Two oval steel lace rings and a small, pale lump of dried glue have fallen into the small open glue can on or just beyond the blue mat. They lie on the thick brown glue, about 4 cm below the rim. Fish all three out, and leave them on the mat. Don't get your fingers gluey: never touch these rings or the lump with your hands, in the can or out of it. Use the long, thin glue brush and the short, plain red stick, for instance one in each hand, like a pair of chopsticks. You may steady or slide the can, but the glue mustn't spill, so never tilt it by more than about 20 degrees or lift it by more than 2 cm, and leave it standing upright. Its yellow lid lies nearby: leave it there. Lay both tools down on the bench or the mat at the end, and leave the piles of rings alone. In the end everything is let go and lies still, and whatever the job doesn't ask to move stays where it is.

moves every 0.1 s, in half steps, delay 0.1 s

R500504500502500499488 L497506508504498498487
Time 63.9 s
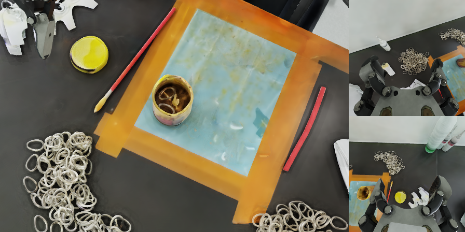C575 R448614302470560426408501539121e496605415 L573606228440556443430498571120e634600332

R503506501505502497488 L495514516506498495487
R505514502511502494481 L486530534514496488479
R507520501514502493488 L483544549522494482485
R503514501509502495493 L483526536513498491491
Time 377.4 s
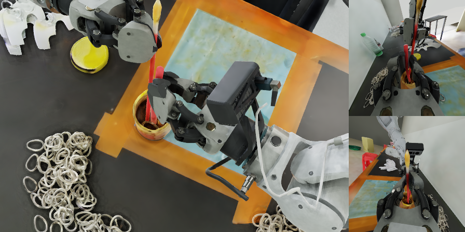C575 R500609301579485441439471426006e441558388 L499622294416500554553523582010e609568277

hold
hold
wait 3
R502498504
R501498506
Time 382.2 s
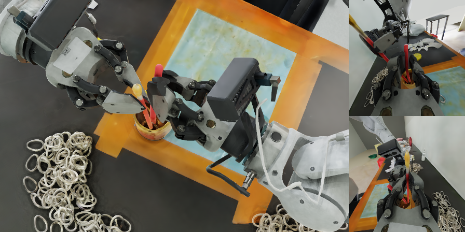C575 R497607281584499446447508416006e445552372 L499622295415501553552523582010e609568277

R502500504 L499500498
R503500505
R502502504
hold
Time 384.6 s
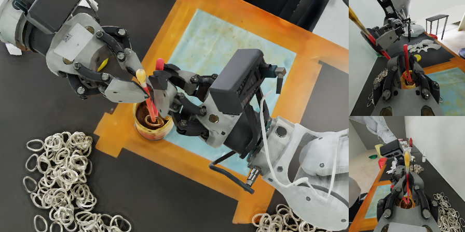C575 R498602283584499446447508416006e443548374 L500617296416502554552523582011e612565276

L499492498
L499496498
L499496498
L499496498
L499496498
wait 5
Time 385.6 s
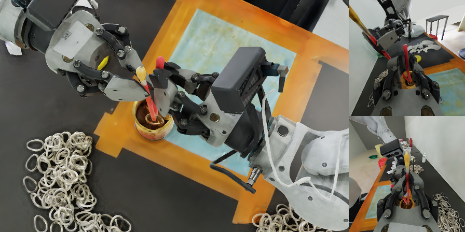C575 R498602283584499446447508416006e443547374 L500617295415501553552523582011e613565275

hold
R498498501 L501496502
R496496502 L501494502
R496494502 L501494502
R496494502 L501496502
R496488502 L501492502
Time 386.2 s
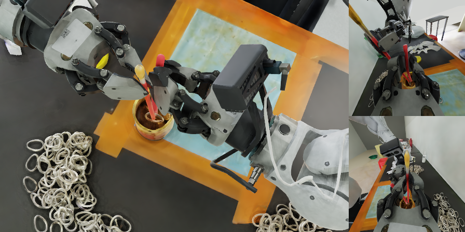C575 R498601284584499446447508416006e442547375 L500615296415501553552523582011e613564275

R497484504 L500488504
R497482504 L500486504
R499482503 L502486504
R498482501 L501484502
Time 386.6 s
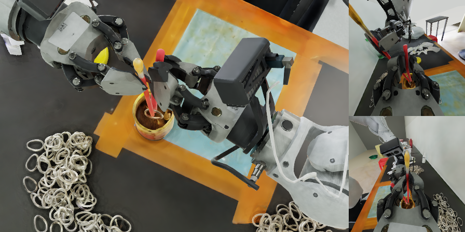C575 R498598284584499446447508416006e441545376 L500612296415501553552523582011e615563274

R498482501 L501484502
R498484501 L502486504
R499484503 L502490504
R498486501 L501490502
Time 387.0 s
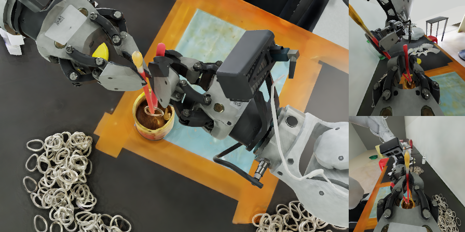C575 R498595285584499446447508416006e441543378 L500609296415501553552523582011e616561274

R498486501 L501490502
R500490500e499486498 L501496502
R500496500e500488496
L501504502
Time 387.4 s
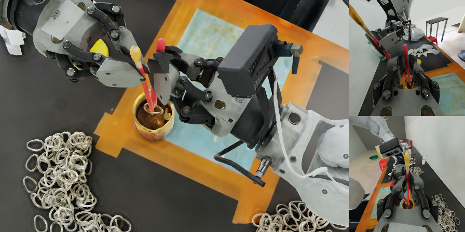C575 R497593285584499446446508416006e440541378 L500607297415501553552524582011e617560273

L501504502
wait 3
L503502501
R502498499 L504502500
R506500499 L509502500
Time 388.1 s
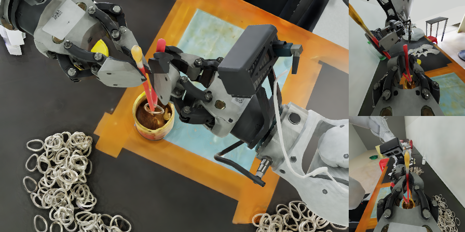C575 R498593285584499446447508416006e441541377 L500607296415501553552523582011e617560273

R511500499 L512502501
R515500499 L516502501
R520500499 L520500499
R524500499 L524500499
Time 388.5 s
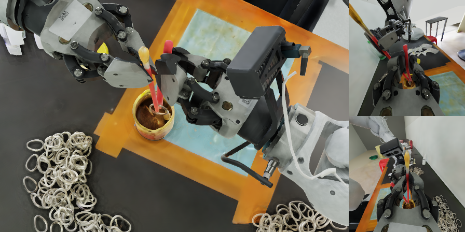C575 R500593284584499446446508416006e441541377 L503607296415501553552523582011e620560273

R529500499 L527500500
R532498497 L531500500
R535498498 L533500499
R536498499 L533502499
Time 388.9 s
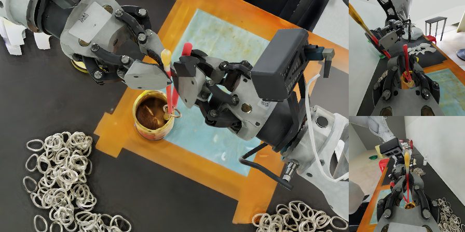C575 R506593284584499446446508416006e441541376 L509607295415501553552524582011e624558273

R536500499 L534502500
R538502499 L536504499
R538502499 L536506499
R538508499 L534510500
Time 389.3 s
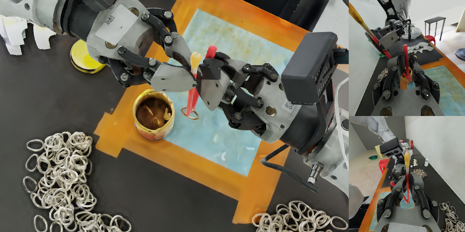C575 R513594283584499446446508416006e442542374 L515608295415501553552524582011e629557274

R535514498 L533516499
R531522500 L530524500
R529526499 L527530500e510518511
R524534499 L521536498e504524512
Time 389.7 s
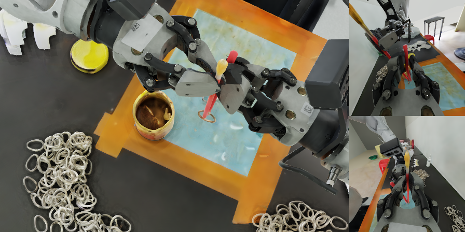C575 R519598283584499446446508416006e444545371 L521612295416501554553524582011e632558275

R520538499e510536493 L516540496
R513544500e509540495 L511546499
R511546499 L509548500
R507544501 L505546502
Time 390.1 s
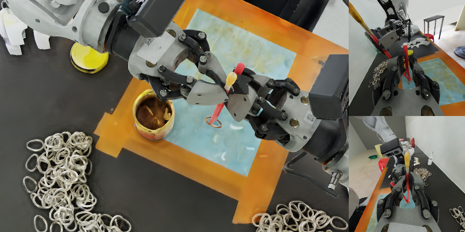C575 R521606283584499446446508416006e446551369 L524620294415501553552524582011e631562277

R504540500 L503542501
R503534501 L501534502
R503528501 L499530503
R501522502 L499522503
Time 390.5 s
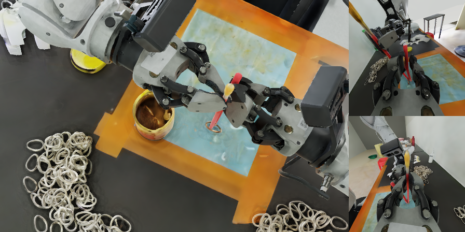C575 R522613283584499446446508416006e448555367 L525627294415501553552524582011e628566278

R501516502 L499516503
R503510501 L499510503
R503506501 L499506503
R500504500 L504502507
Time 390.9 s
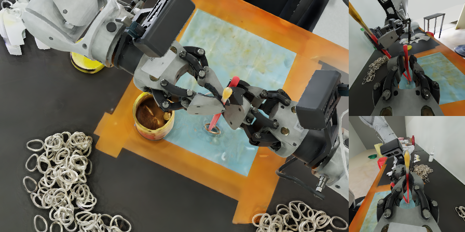C575 R522614282584499446446508416006e449556366 L525629294415502553552523582011e627567278

R499502498 L506500512
L510500520
L512502523
R499500498 L510500520
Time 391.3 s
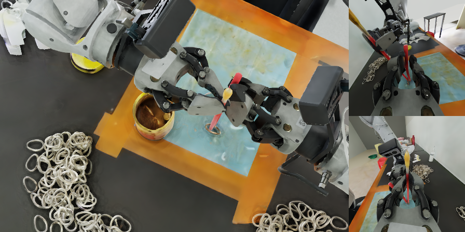C575 R522615282584499446447508416006e449557366 L526629296415502553552524582010e628567278

R499498498 L506500515
R500486500 L503488510
R500474500 L502476508
R496472497 L500472504
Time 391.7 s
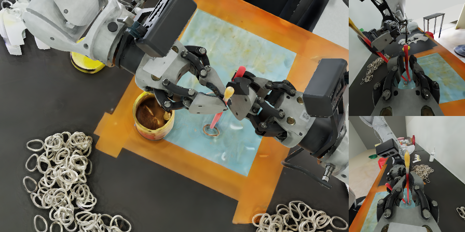C575 R522613283585499447447509416006e448556367 L527627298415502553552524582010e630566279

R495476496e489492514 L499476503e515496503
R496486497e491498514 L500486504e511502503
R499492498 L500494504
L501500506
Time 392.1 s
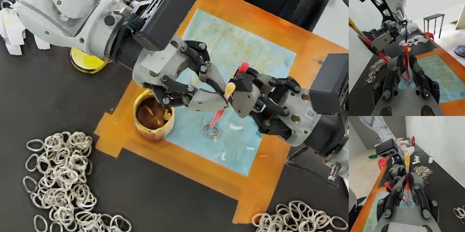C575 R522610282584499446447508416006e447554368 L527624297415502553552524582010e632565278

L501500506
L501500506
L500500504
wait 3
R499492498 L499490503
R500482500 L499482503
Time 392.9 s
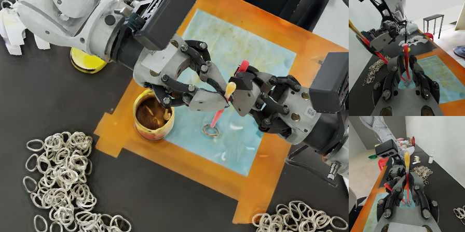C575 R522610283584499446447508416006e447553369 L527624298415501553552523582010e633564278

R497460499 L499460498
R497442499 L499442494502500499500
R494434497 L494432492
R492434497 L489432492504500500500
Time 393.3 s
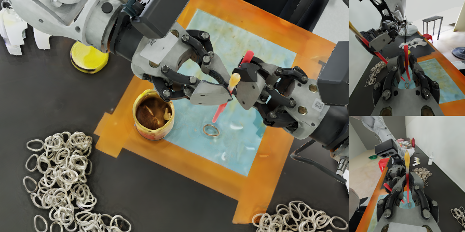C575 R522600283584499446447509416006e444549371 L526615298416502554553522582010e636561277

R472452499 L469448492506500499500
R456468498e486490530 L451468492505500497500
R438488498501500502495e489500531 L433482497
R436496497 L433492497
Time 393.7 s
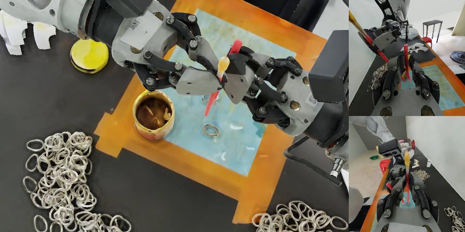C575 R514593283585499447448509415006e442546376 L518608297416501554553517583010e633559276

R444500497 L443496498502500499500e462524500
R456498498 L455498496e471522504
R463498499 L462500497
R468500499 L470502498
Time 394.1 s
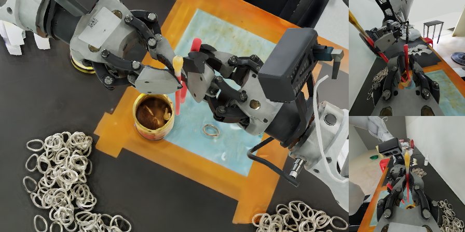C575 R505593283585500447447509416006e441545378 L508607297416501554553516583010e626563276

R473500500 L475502499
R479500499 L478500498
R484500499 L483498498
R488500499 L489498497
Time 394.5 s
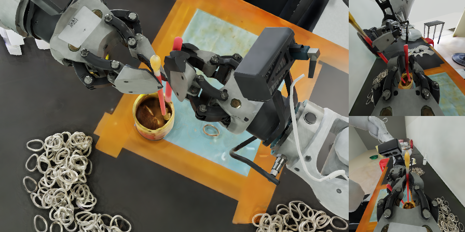C575 R501593283585500447447509416006e441545379 L504607298416501554553516583010e623564276

R488500499 L489498497
R487500500 L487500496
R485500501 L485498497
R487500500 L487498496
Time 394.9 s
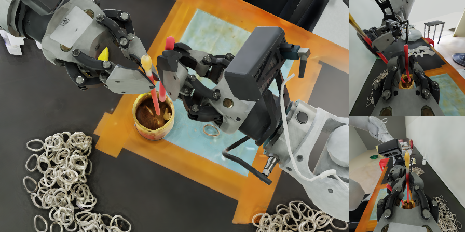C575 R499593283585500447447509416006e440545379 L502607298416501554553516583010e621564276

R493500499 L491498496
L495498496
L498498496
L500498496
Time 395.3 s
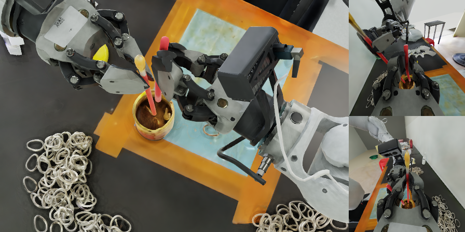C575 R498593283585500447447509416006e440545379 L501607297416501554553516583010e620564276

L500498496
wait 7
R501504506 L507500496
R503508510499500498495 L515500494498500496500
R505510513 L520500494
R505512513499502498495 L521498496498500496500
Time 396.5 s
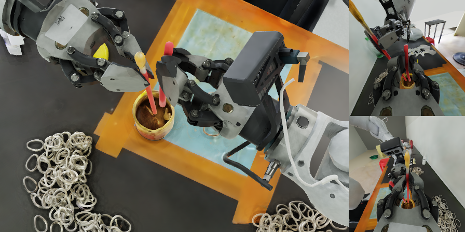C575 R499594284585499447447508416006e440546380 L503607296415502553553516583010e622563275

R506518515496502497495 L522500495
R507526519495500496495 L522500495
R507530519497500495495 L521500496
R507526514 L519500497
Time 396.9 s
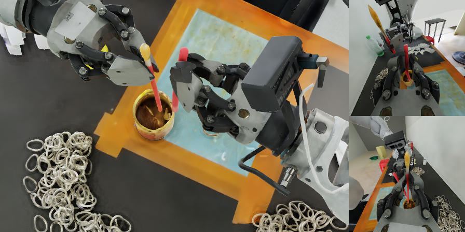C575 R500598287584495447447507415006e441549381 L507607294415504553553516584010e625562275

R506520511498500496495 L515500499
R505516506 L507502501
R505516502 L502502504
R505514502 L500502504
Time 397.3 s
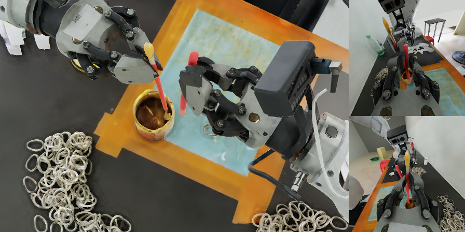C575 R501602289584493447447507415006e441551380 L509607293415504553553516584010e627561275

R505514502 L500502504
R505514502 L500502504
R505514502 L500500504
R504510503
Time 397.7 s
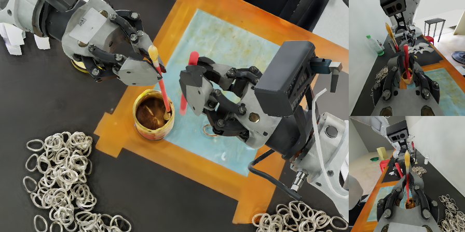C575 R502604289584493447447507415006e442553379 L509607293415504553553516583010e627561275

R503506501
hold
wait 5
R500504500
R499508503
